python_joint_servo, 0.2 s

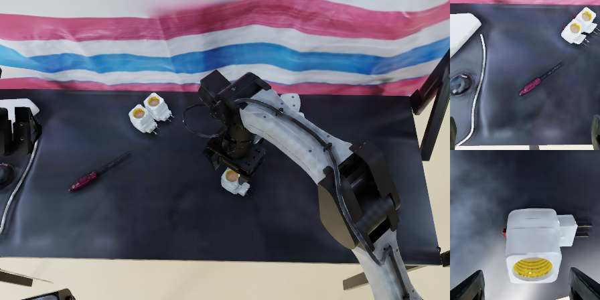R joints 41 133 115 -76 -15 73, 302 5 64, -22 15 -96, -55 -84 -1, 61. L joints 14 78 99 -84 7 12, 278 356 310, 47 -1 -88, 0 -100 1, 98. Camera 1 -8 877, 39 3 -92, 2 -100 -2
right.servo_j([0.707, 2.317, 2.006, -1.331, -0.264, 1.273])
right.gripper.move(0.061)
left.servo_j([0.241, 1.356, 1.722, -1.463, 0.121, 0.205])
left.gripper.move(0.098)

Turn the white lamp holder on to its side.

right.servo_j([0.691, 2.346, 1.972, -1.301, -0.297, 1.243])
